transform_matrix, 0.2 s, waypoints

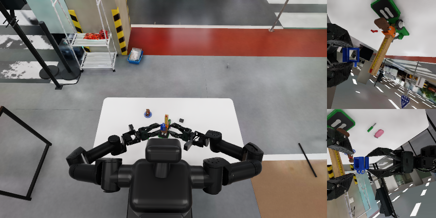R 413 -47 191, 46 86 -21, 44 -1 90, 47. L 416 17 188, 46 -86 -21, 45 2 89, 36. Camera -189 -4 1384, 54 0 -84, 1 -100 1
right matrix: -0.774 0.435 0.459 0.413 0.505 -0.011 0.863 -0.047 0.381 0.900 -0.211 0.191; gripper: 0.047
left matrix: 0.770 0.446 0.457 0.416 0.503 0.019 -0.864 0.017 -0.394 0.895 -0.210 0.188; gripper: 0.036

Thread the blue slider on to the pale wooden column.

right matrix: -0.728 0.436 0.529 0.416 0.566 -0.054 0.823 -0.052 0.388 0.898 -0.208 0.179
left matrix: 0.792 0.422 0.442 0.420 0.504 -0.044 -0.862 0.016 -0.344 0.906 -0.248 0.214; gripper: 0.000
